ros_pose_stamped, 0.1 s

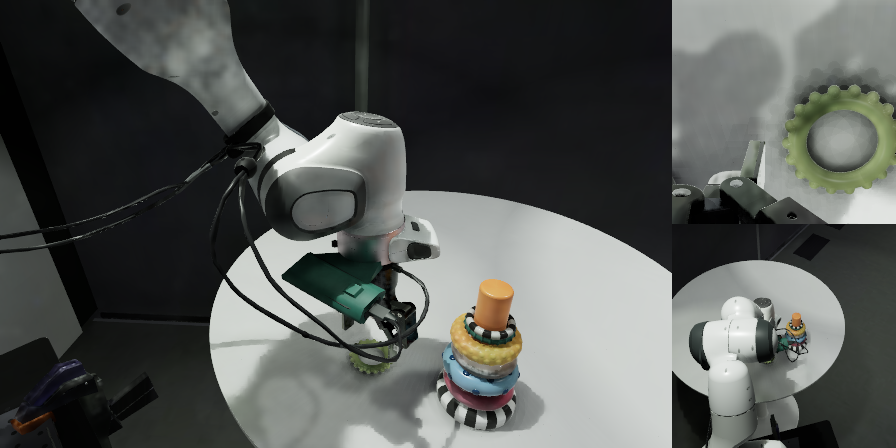R 543 -181 37, 0 0 -100, -2 100 0, 88. Camera 193 -489 500, 60 64 -48, 72 -69 -3
pose: {position: {x: 0.5425, y: -0.1808, z: 0.0366}, orientation: {x: -0.010, y: 1.000, z: -0.001, w: 0.002}}
gripper: {position: 0.0876}

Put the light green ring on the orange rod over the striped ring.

pose: {position: {x: 0.5435, y: -0.1809, z: 0.0284}, orientation: {x: -0.010, y: 1.000, z: 0.001, w: 0.002}}
gripper: {position: 0.0873}
